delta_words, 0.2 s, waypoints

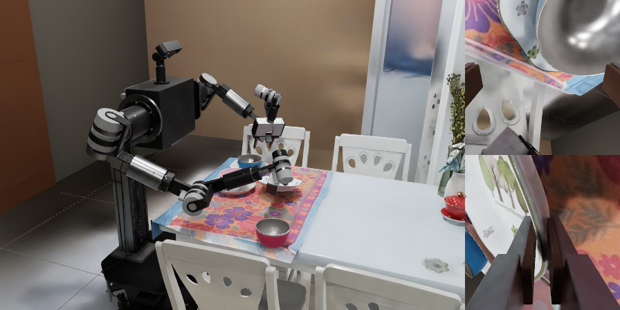R 180 761 1686, 2 74 67, -33 64 -70, 6. L 149 692 2030, -18 90 41, -96 -7 -27, 73. Camera 836, 0 34 94, 100 0 0

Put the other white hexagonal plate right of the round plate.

R right 1 up 29 tipaway 0 close 6 L right 0 close 1
